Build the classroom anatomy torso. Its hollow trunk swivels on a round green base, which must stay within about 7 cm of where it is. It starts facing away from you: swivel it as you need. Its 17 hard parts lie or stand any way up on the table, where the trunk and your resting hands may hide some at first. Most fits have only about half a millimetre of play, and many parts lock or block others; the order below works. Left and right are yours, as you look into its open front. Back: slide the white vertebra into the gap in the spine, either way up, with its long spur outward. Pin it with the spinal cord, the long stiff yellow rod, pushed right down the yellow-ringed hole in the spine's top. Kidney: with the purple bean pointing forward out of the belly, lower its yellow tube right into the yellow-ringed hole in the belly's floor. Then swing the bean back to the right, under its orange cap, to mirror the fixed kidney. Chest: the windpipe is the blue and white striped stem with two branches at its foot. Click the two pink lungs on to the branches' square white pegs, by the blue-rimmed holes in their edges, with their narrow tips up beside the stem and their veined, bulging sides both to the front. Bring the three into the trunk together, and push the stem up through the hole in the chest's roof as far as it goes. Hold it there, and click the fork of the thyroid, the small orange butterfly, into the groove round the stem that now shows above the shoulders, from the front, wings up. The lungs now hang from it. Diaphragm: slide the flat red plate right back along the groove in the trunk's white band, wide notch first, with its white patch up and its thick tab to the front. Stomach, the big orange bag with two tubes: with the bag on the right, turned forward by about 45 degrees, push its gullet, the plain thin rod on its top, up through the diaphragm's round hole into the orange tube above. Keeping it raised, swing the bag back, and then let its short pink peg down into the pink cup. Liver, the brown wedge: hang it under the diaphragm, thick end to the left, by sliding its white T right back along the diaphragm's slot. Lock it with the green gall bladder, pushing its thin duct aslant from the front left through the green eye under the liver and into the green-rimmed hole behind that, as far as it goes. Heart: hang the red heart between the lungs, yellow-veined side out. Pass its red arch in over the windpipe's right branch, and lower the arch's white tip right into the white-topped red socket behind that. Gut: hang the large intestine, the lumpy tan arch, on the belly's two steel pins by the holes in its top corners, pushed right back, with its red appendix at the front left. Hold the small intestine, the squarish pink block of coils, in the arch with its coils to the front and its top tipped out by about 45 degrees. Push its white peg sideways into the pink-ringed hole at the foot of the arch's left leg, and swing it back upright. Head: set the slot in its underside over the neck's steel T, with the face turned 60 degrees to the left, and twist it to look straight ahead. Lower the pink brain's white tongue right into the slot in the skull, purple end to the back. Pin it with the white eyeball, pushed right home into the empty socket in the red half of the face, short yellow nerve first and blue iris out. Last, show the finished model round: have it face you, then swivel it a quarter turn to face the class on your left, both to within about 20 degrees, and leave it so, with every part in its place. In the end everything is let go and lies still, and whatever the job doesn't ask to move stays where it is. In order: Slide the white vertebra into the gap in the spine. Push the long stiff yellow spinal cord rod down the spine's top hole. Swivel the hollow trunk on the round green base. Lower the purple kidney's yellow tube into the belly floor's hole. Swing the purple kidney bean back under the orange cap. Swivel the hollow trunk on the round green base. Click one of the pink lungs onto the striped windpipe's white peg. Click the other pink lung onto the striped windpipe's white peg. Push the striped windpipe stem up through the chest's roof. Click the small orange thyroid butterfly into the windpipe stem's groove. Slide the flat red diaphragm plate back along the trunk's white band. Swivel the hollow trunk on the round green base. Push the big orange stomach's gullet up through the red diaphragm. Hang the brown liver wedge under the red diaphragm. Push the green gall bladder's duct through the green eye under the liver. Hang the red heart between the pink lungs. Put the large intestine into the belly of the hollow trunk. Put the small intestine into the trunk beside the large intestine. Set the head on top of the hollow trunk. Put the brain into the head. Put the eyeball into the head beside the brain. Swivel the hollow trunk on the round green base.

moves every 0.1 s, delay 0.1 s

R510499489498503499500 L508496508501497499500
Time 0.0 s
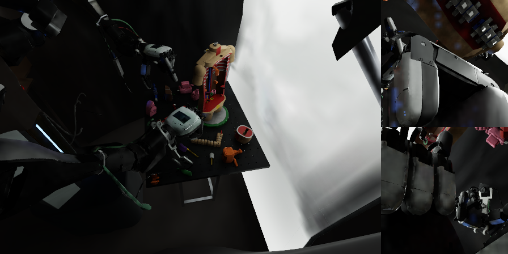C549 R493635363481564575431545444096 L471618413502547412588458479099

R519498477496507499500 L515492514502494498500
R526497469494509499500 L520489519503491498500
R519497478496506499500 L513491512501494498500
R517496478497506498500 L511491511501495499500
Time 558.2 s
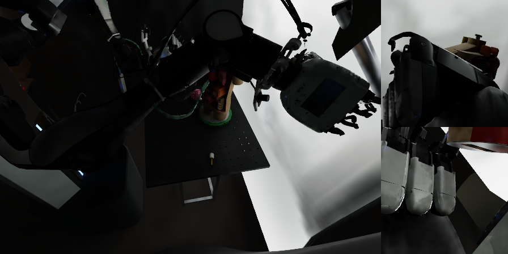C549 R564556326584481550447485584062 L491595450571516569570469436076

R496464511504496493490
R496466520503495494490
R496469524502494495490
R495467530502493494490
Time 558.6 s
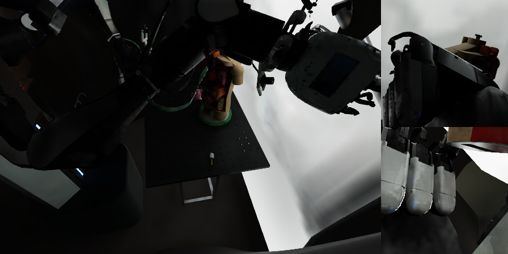C549 R562545328580472552443485580062 L491595450571516569570469436076

R494468531502493494490
R494470530501493495490
R493475533500493497490
R492479537499493498490
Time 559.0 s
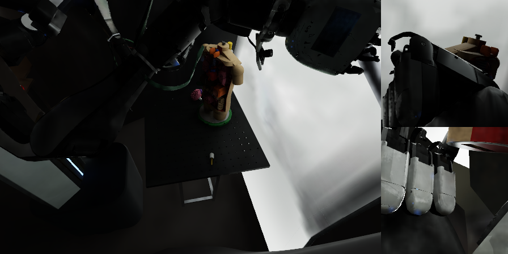C549 R561534339574466559435488575062 L491595450571516569570469436076

R492483538499494499490
R491486539498494500490
R490489540496493501490
R488491543496492501490
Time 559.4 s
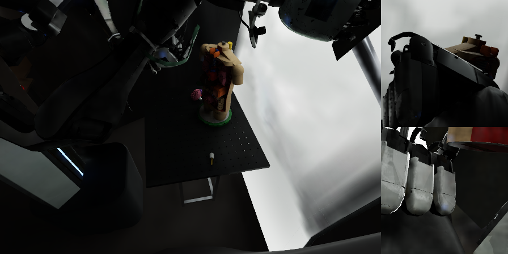C549 R558529352569467564430489570062 L491595450571516569570469436076

R487494543495493501490
R487498541494493502490
R487500540494493503490
R486503538493494504490
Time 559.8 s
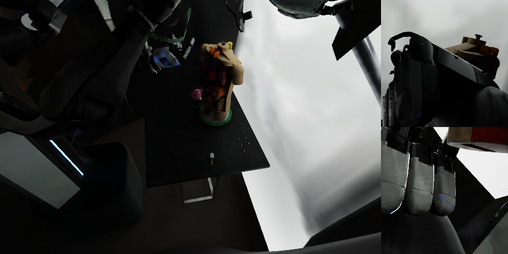C549 R553527367563474573423492563062 L491595450571516569570469436076

R484506537491494504490
R484507537491493504490
R483510536490494504490
R483513534490494505490
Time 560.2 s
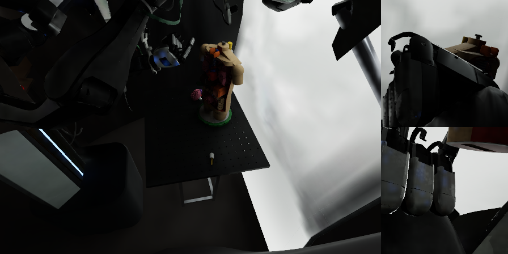C549 R548531380558488581418495558062 L491595450571516569570469436076

R483513531490495505490
R483515529489495505490
R482518528488495505490
R484516524490496505490
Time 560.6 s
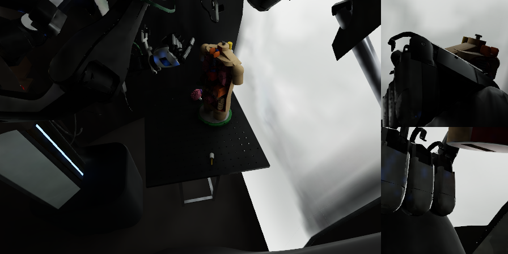C549 R542537391552505585415497553062 L491595450571516569570469436076

R483518522490497505490
R482521522488497505490
R485517518490497504490
R482519519489497505490
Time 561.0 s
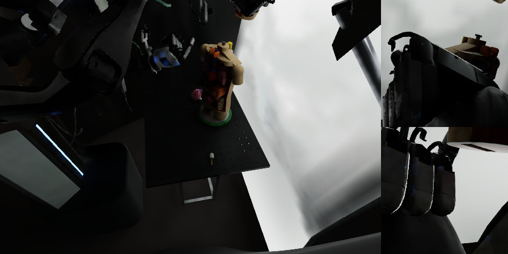C549 R535545398548522585413498549062 L491595450571516569570469436076

R481522517487498506490
R484517515490499504490
R485515514492498503490
R487514510492498503490
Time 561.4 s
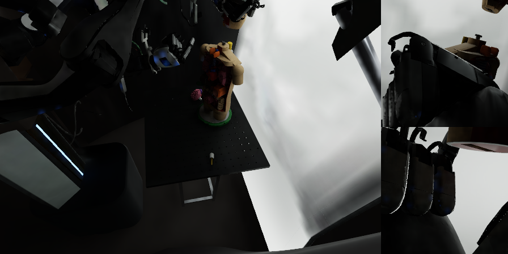C549 R529553404544538582412499547062 L491595450571516569570469436076

R488513508492499503490
R490510508494499503490
R492508507495499502490
R495505504497499501490
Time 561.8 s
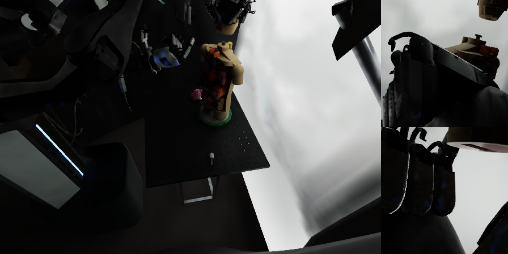C549 R525557406540547578411500546062 L491595450571516569570469436076

R498504502
R499505501
R500506500
R500506500
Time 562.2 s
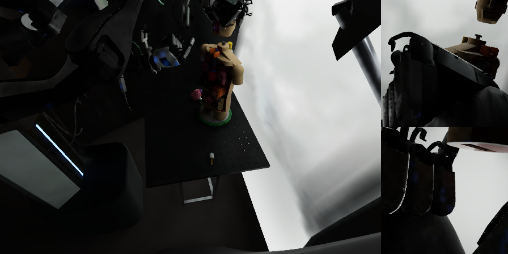C549 R524559408539549578410501545062 L491595450571516569570469436076

R501505499
R501506498
R501504499
hold
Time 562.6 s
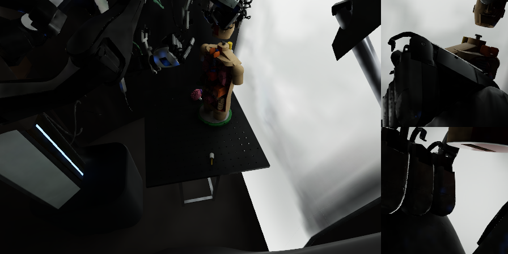C549 R523562408539549578410501544062 L491595450571516569570469436076

hold
hold
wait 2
R501501500500502498490
R500503501501503497490
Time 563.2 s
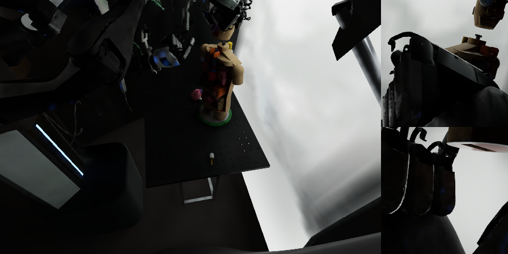C549 R524562408540549578411501545062 L491595450571516569570469436076

R499505502500503496490
R499506503500503496490
R499505502500502497490
R499504501
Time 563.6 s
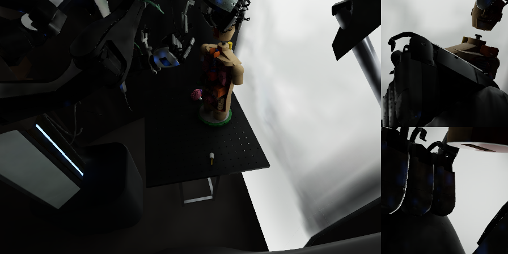C549 R524563408545546576413505549062 L491595450571516569570469436076

R500503500
R501502499
R501503499
R500503500
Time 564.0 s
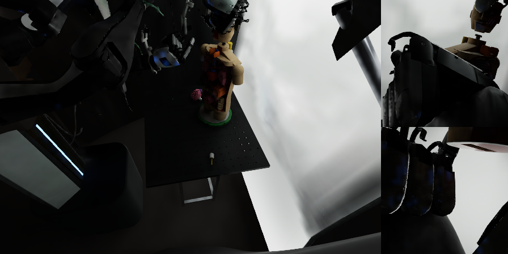C549 R524564409546546576413506549062 L491595450571516569570469436076

R500502500
hold
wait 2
R500501500
R500503500
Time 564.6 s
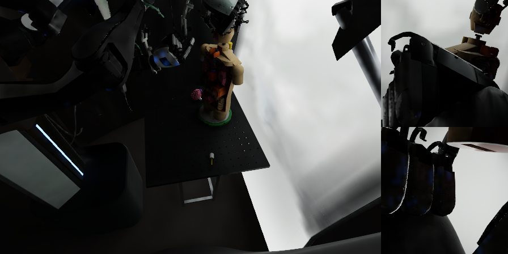C549 R524565409546546576413506549062 L491595450571516569570469436076

R500504500
R500504500
R500503500
R500502500
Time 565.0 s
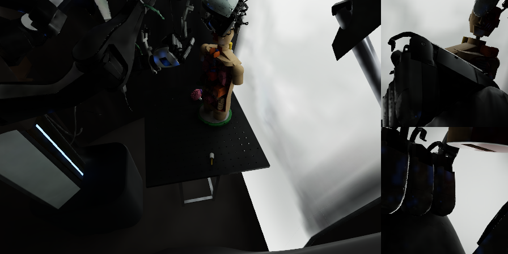C549 R524566409546546576413506549062 L491595450571516569570469436076

R500502500
R500503500
R500504500
R500504499
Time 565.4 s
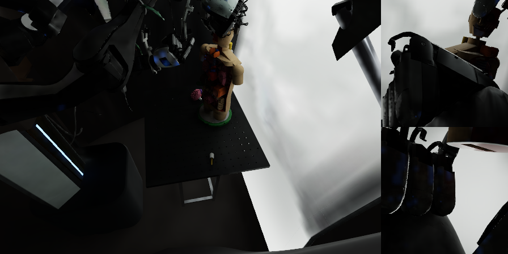C549 R524567409546546576413506549062 L491595450571516569570469436076

R500503499
R500502500
R500502500
hold
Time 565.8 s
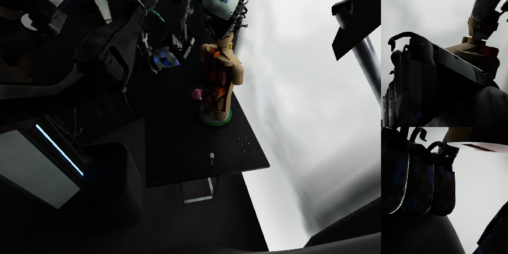C549 R524568409546546576413506549062 L491595450571516569570469436076

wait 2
R500501500
R500503500499500501490
R500502500499497501490
R500500500500494500490
R500500499500493500490
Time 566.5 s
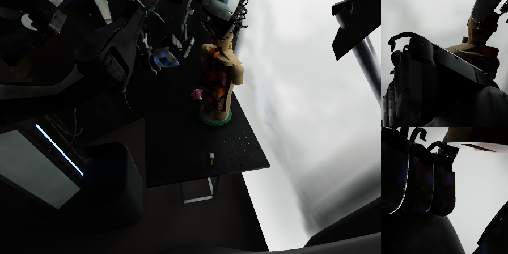C549 R524568409544546577412506547062 L491595450571516569570469436076

R500501498500493501490
R501500498500493500490
R501500498500493500490
R500500499500493500490
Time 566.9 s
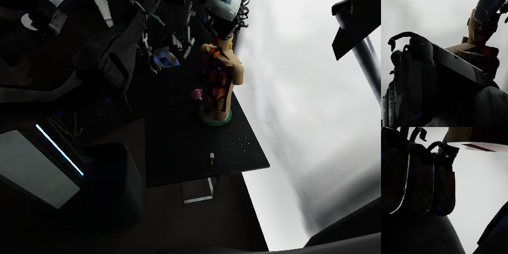C549 R523568409537546581408506539062 L491595450571516569570469436076

R500500498500493500490
R501500498500493500490
R501500498499493500490
R501500498499493500490
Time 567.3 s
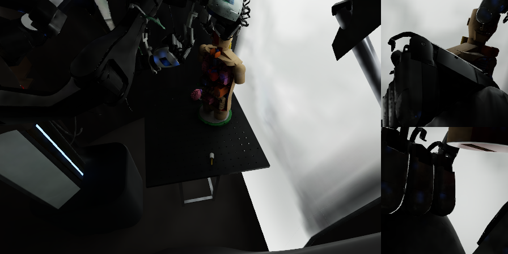C549 R523568409529546584405506530062 L491595450571516569570469436076

R501500498500493500490
R501500497500492500490
R501500497500492500490
R501500497500491500490
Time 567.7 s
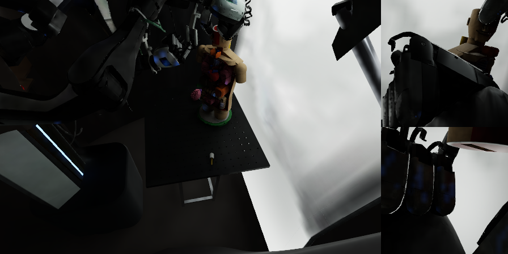C549 R523568409520546586402505520062 L491595450571516569570469436076

R501500497499491500490
R501501497499491500490
R501500498500492499490
R502500497500492499490
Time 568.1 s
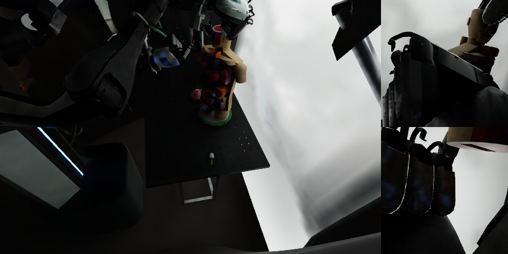C549 R523568409510546588400505508062 L491595450571516569570469436076

R502500496499491500490
R502500497499494500490
R502500497
R501500498
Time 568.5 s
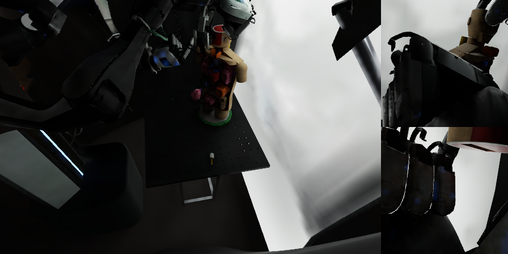C549 R523568409501546589400506498062 L491595450571516569570469436076

R501500498
R501500498
R501501498
R501501498
R501500498
R501500498
R501500498
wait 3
L501494496507501499460
L502489491514501499460
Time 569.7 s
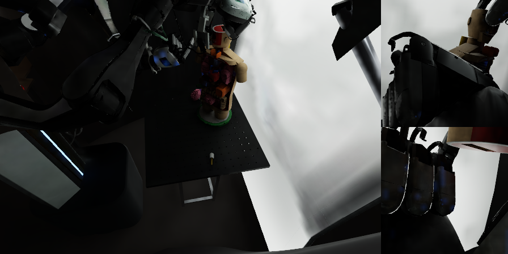C549 R523568409501546589400506498062 L491595449571515569570470435072

L503488489517502500460
L503489491517502500460
L503491490518502499464
L503493490518502499478
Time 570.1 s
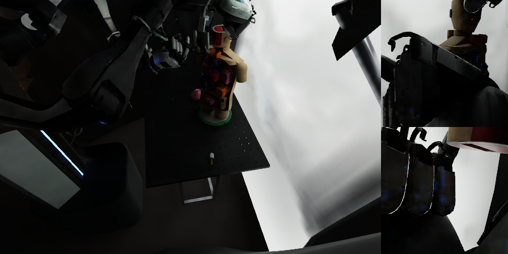C549 R523568409501546589400506498062 L492590444573498569568485428016

L503495489517502499494
L503496489517502499500
L503498488518502498500
L503499489518502498500
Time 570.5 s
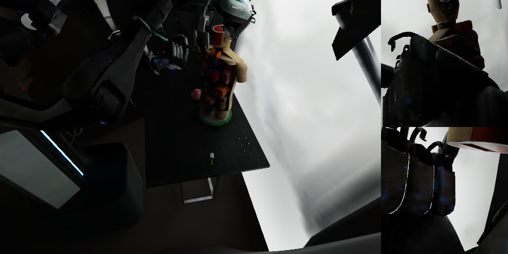C549 R523568409501546589400506498062 L493588439575480564565502424000

L503502488517502499500
L503504487517502499500
L503505487517502498500
L503506487517503498500
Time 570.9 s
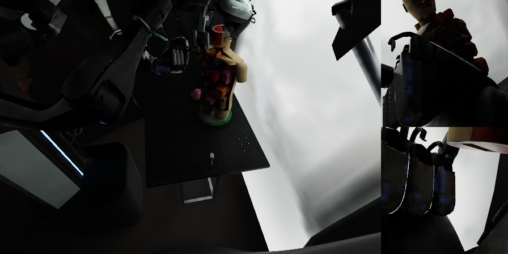C549 R523568409501546589400506498062 L494588434575463554564519425000

L503509486518503499500
L503511486518503499500
L503514486517503499500
L503516486517503498500
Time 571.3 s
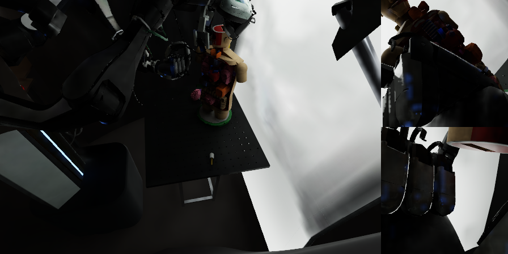C549 R523568409501546589400506498062 L495590428576448540562535430000

L504519485517503498500
L505521485517503499500
L506526485517504499500
L506530484517504498500
